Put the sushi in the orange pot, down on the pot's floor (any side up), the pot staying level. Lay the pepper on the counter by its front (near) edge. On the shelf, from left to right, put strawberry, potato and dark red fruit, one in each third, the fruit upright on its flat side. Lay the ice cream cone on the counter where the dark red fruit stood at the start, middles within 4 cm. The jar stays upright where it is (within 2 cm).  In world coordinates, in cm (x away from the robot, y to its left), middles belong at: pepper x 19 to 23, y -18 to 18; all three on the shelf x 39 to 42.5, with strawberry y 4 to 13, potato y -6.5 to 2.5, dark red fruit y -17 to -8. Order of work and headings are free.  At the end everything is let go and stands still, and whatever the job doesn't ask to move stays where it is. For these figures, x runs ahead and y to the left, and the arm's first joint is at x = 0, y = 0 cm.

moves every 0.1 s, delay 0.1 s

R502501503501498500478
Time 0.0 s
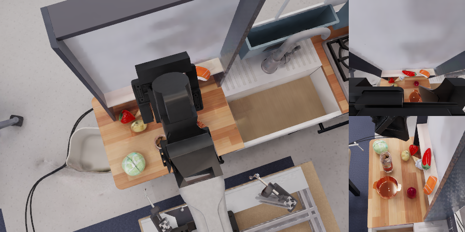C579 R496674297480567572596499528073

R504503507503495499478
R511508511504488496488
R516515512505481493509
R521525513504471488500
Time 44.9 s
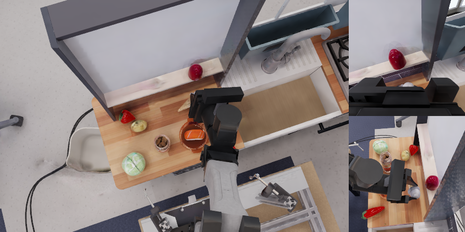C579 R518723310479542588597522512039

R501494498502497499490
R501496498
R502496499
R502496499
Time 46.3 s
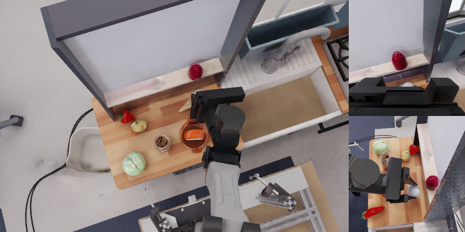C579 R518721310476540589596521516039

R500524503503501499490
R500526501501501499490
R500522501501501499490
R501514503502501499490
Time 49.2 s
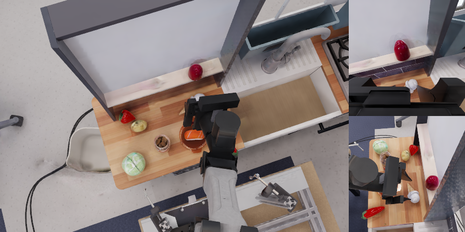C579 R514723305475545586597517519063

R444475476493485480500
R442485477495487480500
R441492480498489481500
R446510481499493484500
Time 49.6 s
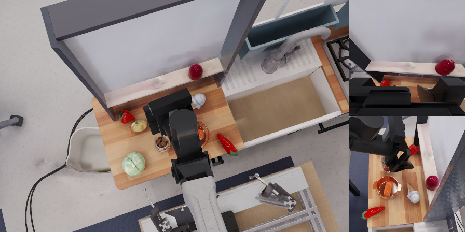C579 R490713299464550579591501541063

R451523483500496487500
R465528488500500490500
R473524492501502494500
R484515497502503498500
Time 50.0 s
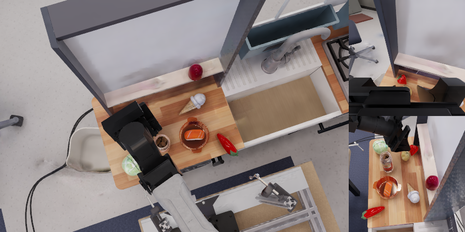C579 R472721291462558572584489553063

R488510499501503499500
R493505501501503500500
R495503501
R497500502501502502500
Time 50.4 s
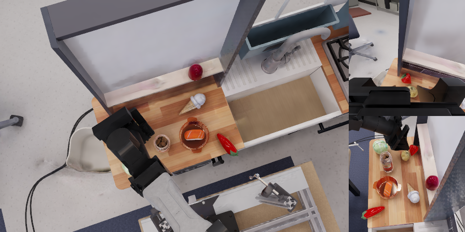C579 R469726289465559573584485553063

R497498502501502502500
R498499501
hold
hold
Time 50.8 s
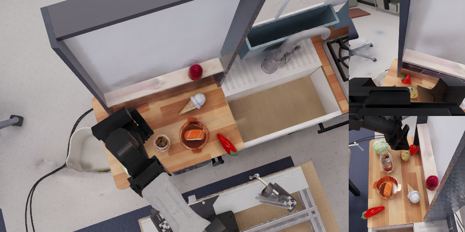C579 R468726289465558573584485552063

hold
hold
hold
hold
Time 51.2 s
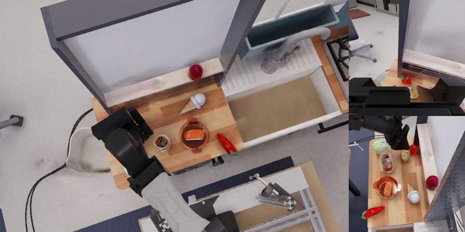C579 R468726290465558574585486551063

hold
hold
R497502507501500501500
R495505514503500503500
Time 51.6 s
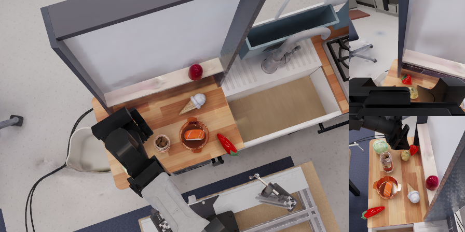C579 R468726290465558574585486551063

R492510520503500503500
R490511524504499503500
R491511525503499503500
R491508524503499502500
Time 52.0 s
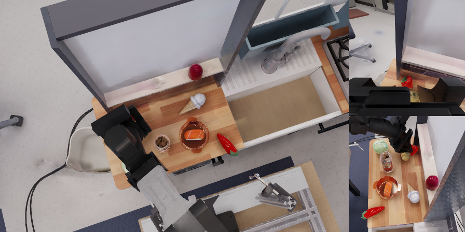C579 R466732293466559574586486550063

R492504518503498501500
R493502512502497501500
R495498508502497501500
R496496507
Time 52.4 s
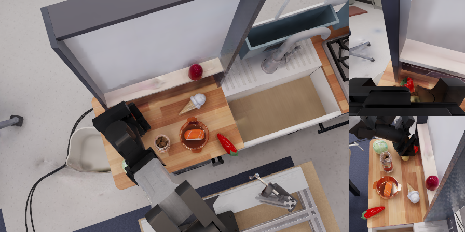C579 R466738295467560573585487550063

R497494508
R498494507
R498495507
R498495507
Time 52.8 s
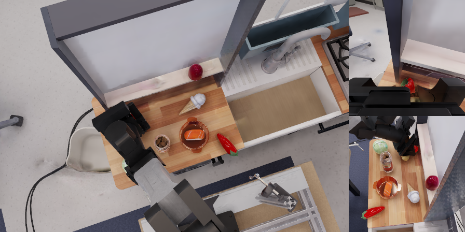C579 R465738295466559573585487551063

R498495506
R498495505
R499497502
hold
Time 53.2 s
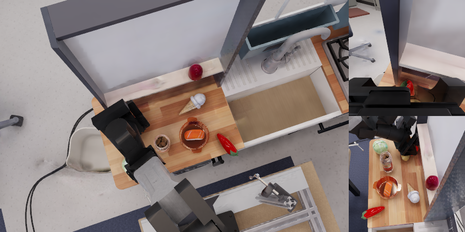C579 R465737297465558573585486552063

hold
hold
R500499500500501500460
R500499500500501500460
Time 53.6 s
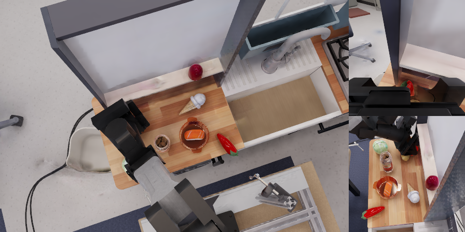C579 R465737297464558573584486552063

R500499500500501500460
R500500500500501500465
R500500500500501500466
R500500500500501500466
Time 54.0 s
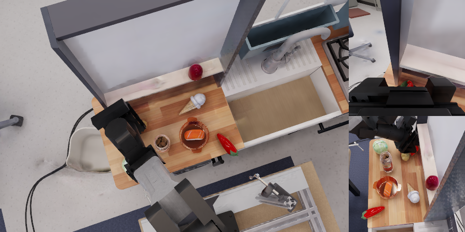C579 R464737297464558573584487552035

R500500500500501500466
R504499496498501499490
R508497492495501497490
R512482490494501499490
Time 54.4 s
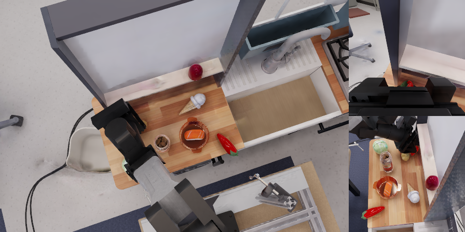C579 R465737297465559573584486552034

R515466489495501502490
R530460481495502504490
R544464472494501504490
R552470468494501504490
